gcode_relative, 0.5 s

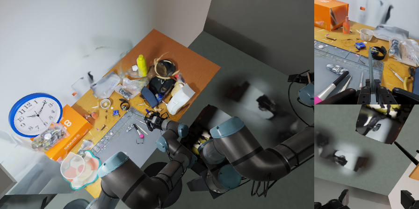R 241 -821 413, 35 -28 -89, 68 73 4, 88. L 527 -75 75, 70 42 -57, 63 -75 21, 10. Camera 95 60 1266, 38 -19 -91, -44 -90 0

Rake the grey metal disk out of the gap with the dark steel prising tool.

T2 G91 G1 X117.4 Y39.5 Z16.1 A-15.9 B-11.5 C23.9 S0.0
